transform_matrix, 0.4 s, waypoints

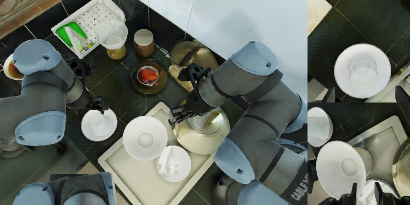R 240 -82 191, -15 42 -89, 31 -84 -45, 30. L 280 208 163, -2 -2 -100, 0 -100 2, 88. Camera 74 -5 759, 38 -1 -93, 0 -100 1
right matrix: 0.940 0.307 -0.150 0.240 0.341 -0.839 0.425 -0.082 0.004 -0.450 -0.893 0.191; gripper: 0.030
left matrix: 1.000 0.005 -0.017 0.280 0.005 -1.000 -0.024 0.208 -0.017 0.024 -1.000 0.163; gripper: 0.088

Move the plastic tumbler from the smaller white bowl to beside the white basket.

right matrix: 0.938 0.312 -0.154 0.240 0.348 -0.837 0.424 -0.081 0.003 -0.451 -0.893 0.190
left matrix: 1.000 -0.002 0.018 0.271 -0.002 -1.000 -0.009 0.204 0.019 0.009 -1.000 0.081
